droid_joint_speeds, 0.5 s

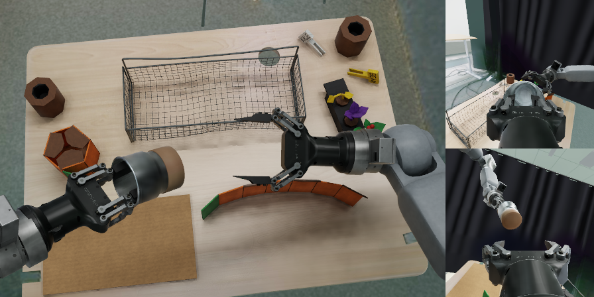R joints -62 64 9 80 29 31 -72, 385 -6 251, 10 98 15, 96 -13 26, 90. L joints 93 16 -4 -127 -67 -26 10, 341 130 312, 46 -81 -37, -85 -52 7, 37. Camera 100 46 1077, 33 -4 -94, -11 -99 0

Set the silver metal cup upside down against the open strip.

[0.10, 0.03, -0.10, -0.05, -0.03, 0.03, 0.01, 0.11, -0.12, -0.45, 0.17, 0.27, -0.05, -0.18, 0.40, 0.45]
